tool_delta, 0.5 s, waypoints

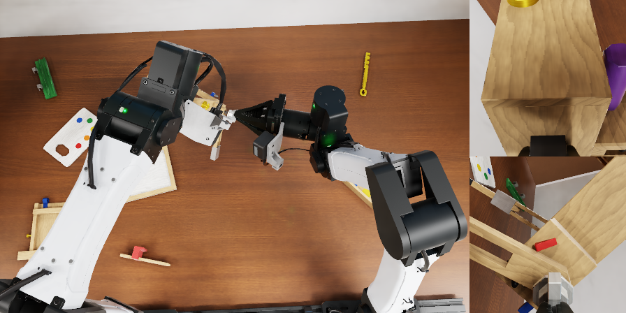R 12 729 380, -97 9 23, -3 -96 28, 4. L -116 618 356, -10 78 62, -45 52 -72, 14. Camera 896, 0 93 37, 100 0 0

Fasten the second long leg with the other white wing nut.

R499501504499499499496 L500500500500500500486
